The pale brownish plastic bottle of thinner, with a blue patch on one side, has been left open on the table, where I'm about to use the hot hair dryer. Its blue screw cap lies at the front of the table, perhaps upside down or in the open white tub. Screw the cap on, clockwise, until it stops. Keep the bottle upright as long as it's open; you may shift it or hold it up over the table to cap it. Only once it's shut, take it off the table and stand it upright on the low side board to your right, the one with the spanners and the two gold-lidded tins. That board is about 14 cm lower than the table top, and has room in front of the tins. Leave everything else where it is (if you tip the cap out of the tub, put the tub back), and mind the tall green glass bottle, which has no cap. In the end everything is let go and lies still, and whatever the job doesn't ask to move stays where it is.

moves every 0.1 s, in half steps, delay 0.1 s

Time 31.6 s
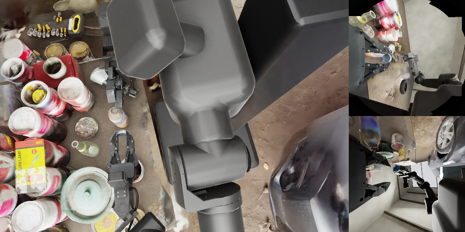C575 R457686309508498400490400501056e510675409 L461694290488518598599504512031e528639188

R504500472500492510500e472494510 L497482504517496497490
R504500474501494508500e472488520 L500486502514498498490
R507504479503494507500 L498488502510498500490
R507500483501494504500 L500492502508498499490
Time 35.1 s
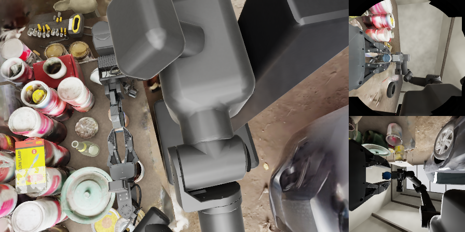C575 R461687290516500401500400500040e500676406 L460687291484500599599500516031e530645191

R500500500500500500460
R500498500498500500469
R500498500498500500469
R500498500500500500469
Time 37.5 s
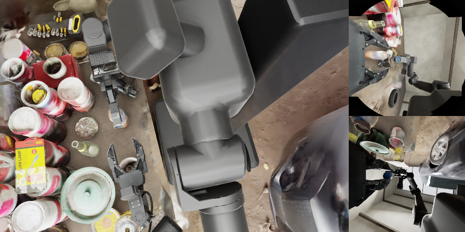C575 R460687294530505405516401499031e489674406 L462698284465511593594499535074e534639188

R497496506501482516490e438470518 L510538526491482492506
R497502508503482519490 L510536526493482493509
R501504508504478523490 L503554531487472494508
R497496506503484517490 L512538528493482495506
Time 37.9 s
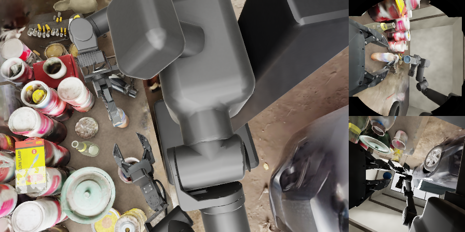C575 R459687295542512410530405501031e478669407 L462708290449521584585499552085e537642190

R497494506501482518490e448466508 L510536528493480493509
R500500510502476525490e438456508 L501554531487472492508
R499500508503482519490 L511534532493482493506
R499498504503482517490 L503536529495486495508e526538528
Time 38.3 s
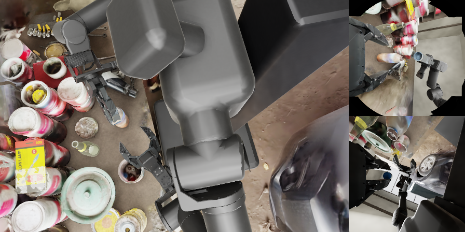C575 R458687297552520417543410505031e467663407 L463717296438530573576499565094e541649195

R499500508503480521490 L494548527492482497506e528550539
R499494506501482518490e462466500 L494544525495484495505
R501498506501482516490e461464502 L491536519496492497500
R499502508503482517490 L487532516
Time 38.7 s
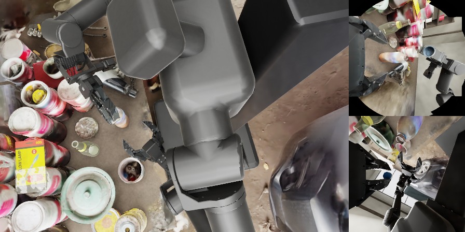C575 R458687298559529425553416510031e461658406 L462726301433533566570500571100e544656200

R499498506503484517490 L486528514498496500500
R501498504502488512490 L488522510
R501498506501482516490 L493512507
R498500510502476525490 L496508501
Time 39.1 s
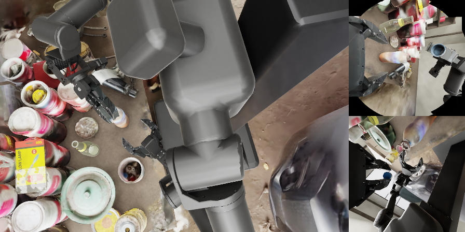C575 R457687300563537432562423515031e454653405 L460729302432534565569500572100e544660203

R497496508503472529490 L498506502
R498496510503470529490e459454487
R499496508501470529490e461454488
R496500512503472529490
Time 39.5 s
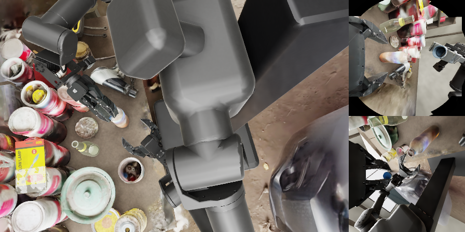C575 R456687301566550444571435526031e449647403 L460730303432534565569500572100e544660204

R499498508503484519490
R499496506501484516490
R498500510503478521490
R499498506503480519490
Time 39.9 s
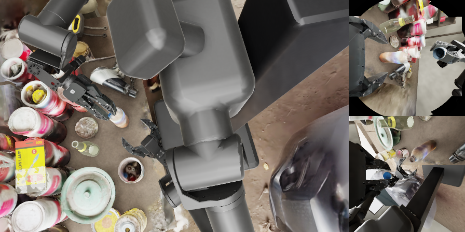C575 R455687303565561455576445535031e445641401 L460730303432534565569500572100e544660204

R502498502502486512490
R502500502501494506490
hold
hold
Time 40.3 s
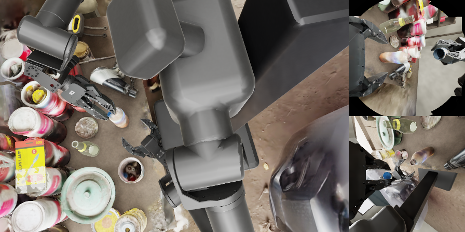C575 R455687304564565459577449539031e443638400 L460730303432534565569500572100e543661204

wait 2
R499502504501494506490 L486506510
R499504506500488510490 L472512522
R499502506501482516490 L456516533500500500491
R497504508503478521490 L449520542500500500491
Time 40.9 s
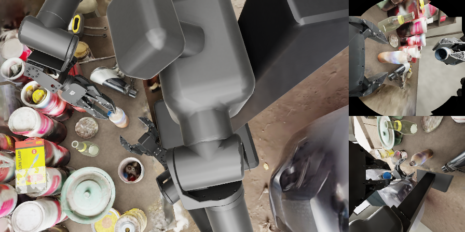C575 R454688305562570464577454544031e442636399 L455732307432534565569500572099e542665208

R499502504501482516490 L458516534500498500493
R499504506501482518490 L463516530500498500494
R497504508501480520490 L465518531
R499502506501482516490e487464494 L470512525
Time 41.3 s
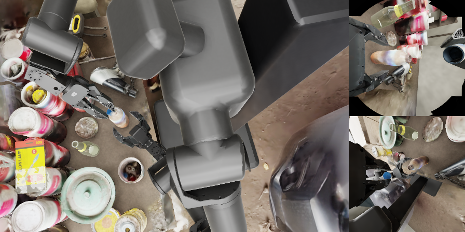C575 R454689306555579473576465555031e439631398 L446736315432534565569500573089e538672215

R499502508503480519490e485458492 L481510515500500500491
R494504511504476525490 L486508512500500500492
R494504509504474527490 L493504507500500500460
R496506510502472527490 L498502502500500500464
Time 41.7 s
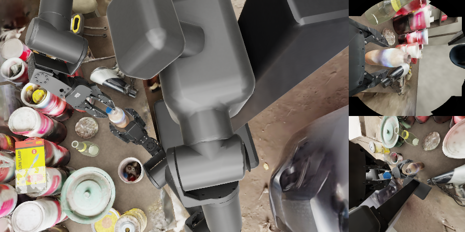C575 R452690308545587482572475564031e437625396 L444737317432534565569500573074e536674218

R498504510502472527490 L500502498500500500460
R498504512504472527490e488452486 L500502498500500500460
R496504512504472527490e488446484 L500502498500500500460
R492504513504472527490 L500502500498500500460
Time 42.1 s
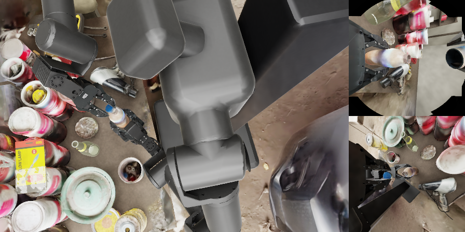C575 R451691310528596492560489579031e435617393 L444737317432534565569500572064e536674218

R494506511504472527490
R496506510504474525490
R501504508504484515490e495454483
R499502508502484514490e497446481
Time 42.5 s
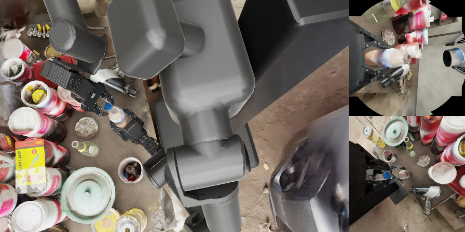C575 R450692312514599497549495587031e433609390 L444737317432534565569500572064e536674218

R491502509502478523490
R497502508503482519490
R499502506502488512490
R497502506502488512490e502456478
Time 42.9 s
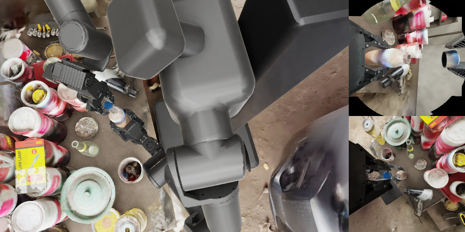C575 R449693313503600499539500592031e433602387 L444737317432534565569500572064e536674218

R499502504503492509490e501460482
R497498504
hold
hold
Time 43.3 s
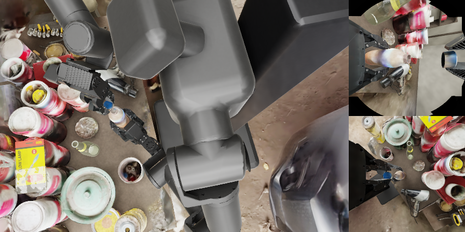C575 R449693314500600500537500593031e433599385 L444737317432534565569500572064e536674218

hold
R498516502
R498532502
R499546506
R499548506e497496481
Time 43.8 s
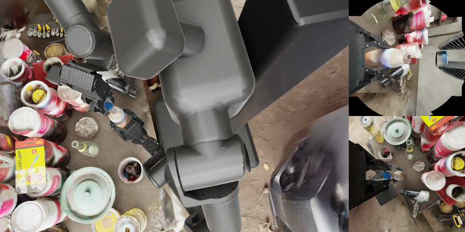C575 R449699314500600499537501593031e432599384 L444737317432534565569500572064e536674218

R499544506e497488479
R493526505
R497522504
R500522500
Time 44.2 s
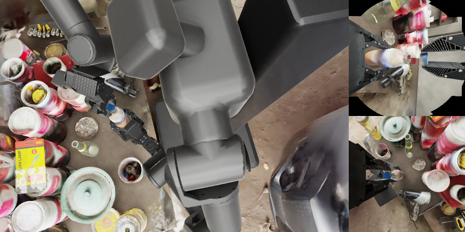C575 R448705315499600500537500593031e432599381 L444737317432534565569500572064e536674218

R502520500e498492486
R500516500e501486484
R496512499
R498514502
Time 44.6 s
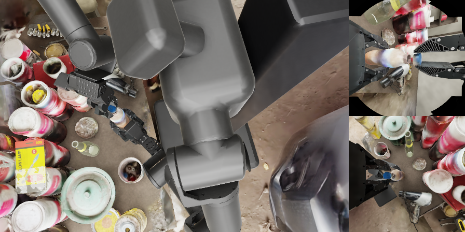C575 R448708315500600500537500593031e432599379 L444737317432534565569500572064e536674218

R500514500
R500514500
R500508498
Re501492494
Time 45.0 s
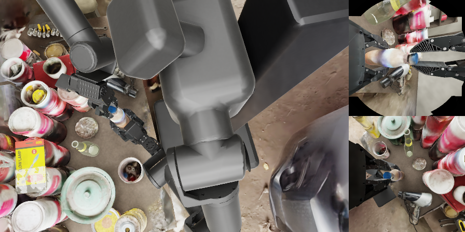C575 R448710315500600500537500593031e431600378 L444737317432534565569500572064e536674218

Re501490496
hold
hold
hold
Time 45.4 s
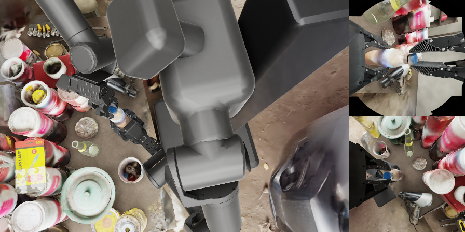C575 R448710314500600500537500593031e431599377 L444737317432534565569500572064e536674218

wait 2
R498502500
R496506499
R496512501
R498514500
R500516500500502500490
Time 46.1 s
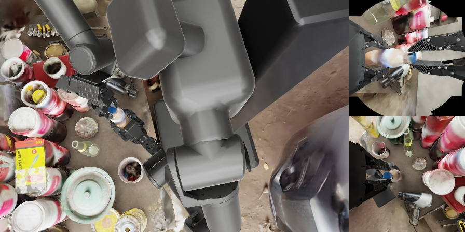C575 R448712314500600500537500593031e431600377 L444737317432534565569501572064e536674218

R498516500
R498514500500504500490e499500492
R498510500498506500490e499500494
R496502501500512500490
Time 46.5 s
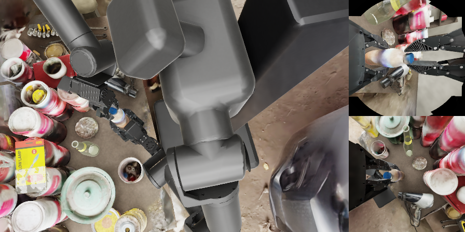C575 R448713314501600500540500592032e431601376 L444737317432534565569501573064e536674218

R496498501500518500490
R498498502500530500490
R498500500500538502490
R498504498500540502490
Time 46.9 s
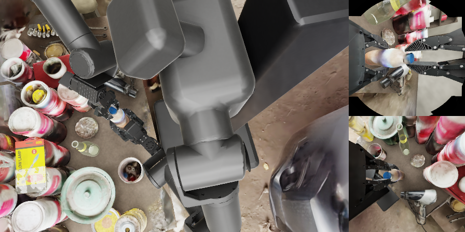C575 R448713314500600500556500583031e431605376 L444737317432534565569501573064e536674218

R498508498500540500490
R498508498498540500490
R498506498498540500490
R498504500500542500490e504554499
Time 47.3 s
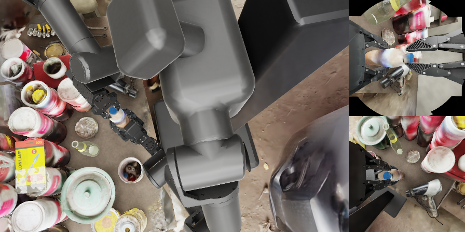C575 R448714314500600500577500564031e431616376 L444737317432534565569501573064e536674218

R498502500500542500490e507558495
R496500499500540500490
R498502498500540500490
R496502499500542498490
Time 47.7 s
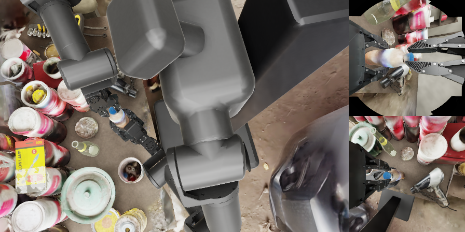C575 R448714314499600499592501539031e431623375 L444737317432534565569501573064e536674218

R496502499500542498490
R496504499500542500490e498482502
R496508499500540500490e493456505
R491508503502540500490
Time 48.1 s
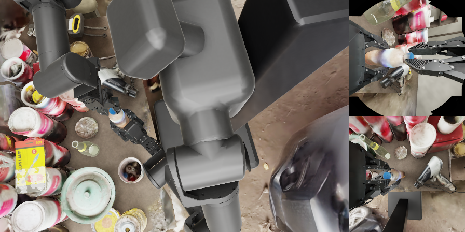C575 R448713314500600499600500508031e431621375 L444737317432534565569501572064e536674218

R491504503502542500490
R493502503500542502490
R494502501500540502490
R493506503500538500490
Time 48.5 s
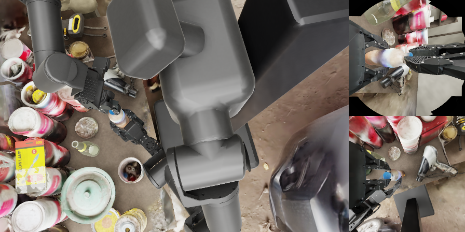C575 R448714314501600500598499478031e431618378 L444737317432534565569501572064e536674218

R494508501500540500490
R494508501500540502490
R494508501500540502490
R496506501500540502490
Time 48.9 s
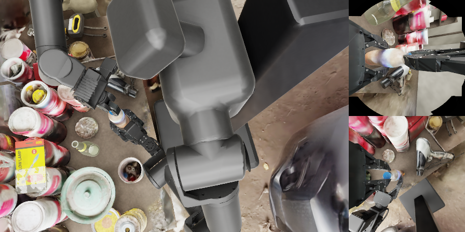C575 R448715314500600500589499454031e432618383 L444737317432534564569501573064e536674218

R496506501500540502490
R496506501500540500490
R496504501500540500490
R496506501500540500490
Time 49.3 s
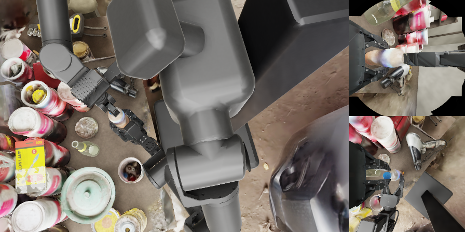C575 R448715314500600500573500431031e433620388 L444737317432534564569501573064e536674218

R498506502500540500490
R498506502500542502490
R498504502500542502490
R498502502500542500490
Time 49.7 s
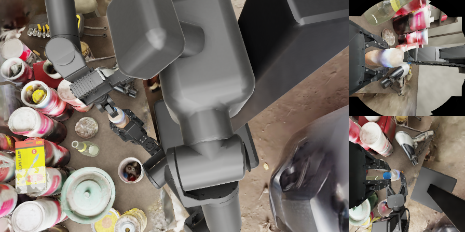C575 R447715314499600500550500413031e435622393 L443737317432534564569501573064e536674218

R500500500500500500490
R500500500500500500490
R498500500500508500490
R500500500500506500490
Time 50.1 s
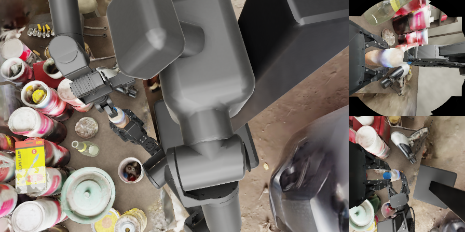C575 R448715314500600500544500410031e436624395 L443737317432534564569501573064e536674218

hold
hold
R498500500500512500490
R498502500500524500490
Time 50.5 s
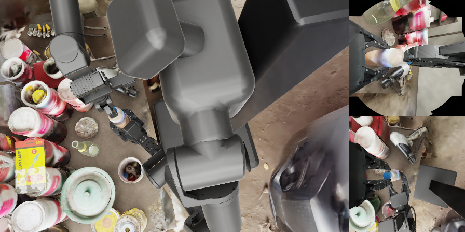C575 R448715314500600501538501408031e437625396 L443737317432534564569501573064e536674218

R500504500498528500490
R500506500498528500490
R498504500500528500490
R498504500500528500490
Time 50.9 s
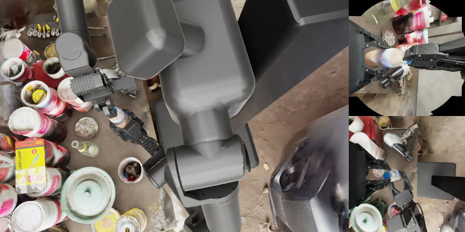C575 R447715314500600501522501403031e438627398 L443737317432534564569501573064e536674218

R498502500500528500490
R500500500500530500490
R500500500498530500490
R500502500498528500490
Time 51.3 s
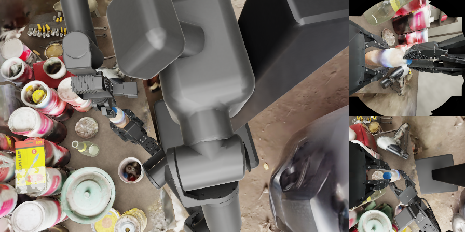C575 R447715314500600501502501400031e439629399 L443737317432534564569501573064e536674218

R498504502500528500490
R498504502500528500490
R500504500500528500490e510526504
R500500500500500500490
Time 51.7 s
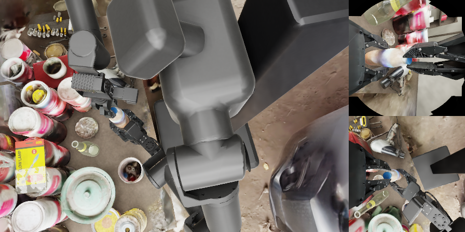C575 R447715314500600501482501402032e440632399 L443737317432534564569501573064e536674218

R500500500500500500490
R498498502
hold
hold
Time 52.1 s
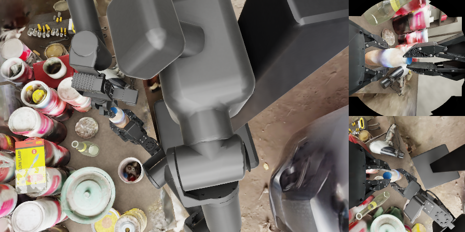C575 R447715314500600501482501402032e441634399 L443737317432534564569501573064e536674218

hold
R500500500500512500490
R500502500500524500490
R500500500500500500490
R500500500500500500490
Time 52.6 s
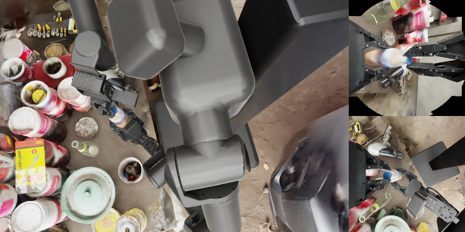C575 R447715315500600501476501403032e441635399 L444737317432534565569501572064e536674218

hold
hold
hold
hold
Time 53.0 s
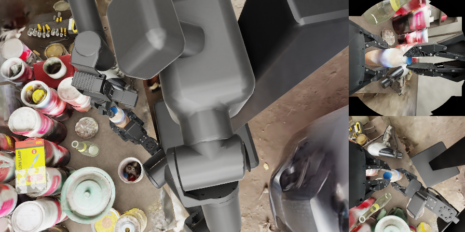C575 R447715315500600501474501403032e441635399 L444737317432534565569501572064e536674218

L500500500502500500535
L500500500500500500535
L500498498500500500531
L494492499502500502515
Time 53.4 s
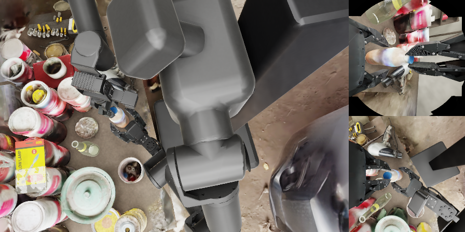C575 R447715315500600501474501403032e441635399 L445738317432535565569500572094e536674218

L494494497
L496498497
hold
hold
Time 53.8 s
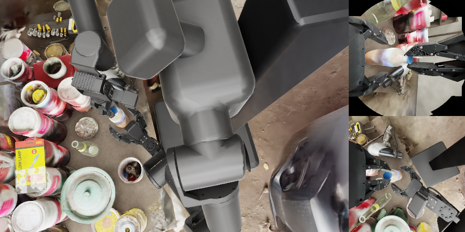C575 R447715315500600501474501403032e441634399 L444737317432534565569500572098e536674217

R500492500 L505494495
R500484500 L512490488
R500458500 L526482476
R498438502 L536474467
R493426503 L540472464
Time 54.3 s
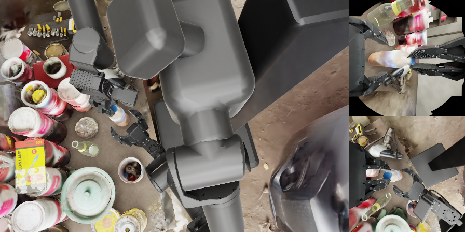C575 R448709315501600502474502403032e441632400 L448734312432534565569501572098e538670213

R492424509 L542470464
R492432509 L538474468
R489436520e503448529 L533478473
R486438534e511444542 L528480476
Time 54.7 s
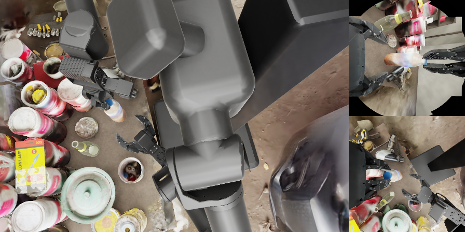C575 R447696318501600501474502404032e441626405 L456729305432534565569501572098e542663206

R481440540499502504490 L526482478
R482452548 L519488485
R483462558498502502490 L513492492e513488494
R479468566 L511492494
